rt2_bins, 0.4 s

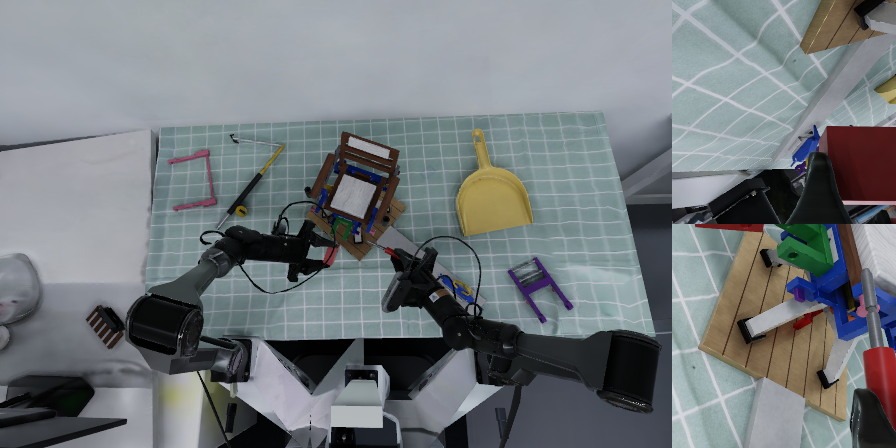R 207 -87 157, 74 47 -48, 65 -37 66, 13. L 226 73 113, 6 -78 -62, 80 -34 50, 45. Camera 0 -11 1062, 30 6 -95, 1 -100 -6

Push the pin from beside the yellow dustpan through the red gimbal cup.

0 127 134 121 118 128 133 255 128 128 128 128 128 128 255
